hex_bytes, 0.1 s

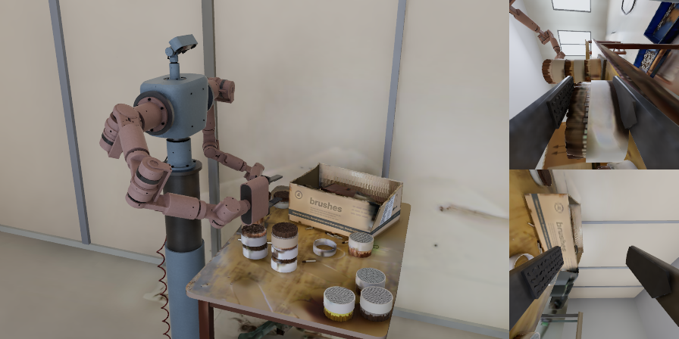R 84 661 1614, 62 -1 79, 0 -100 -1, 81. L -12 894 2067, -11 12 -99, 0 99 12, 47. Camera 953, 0 34 94, 100 0 0

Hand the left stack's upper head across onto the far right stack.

8008008008008008000007EC7AD7FA800800800F94
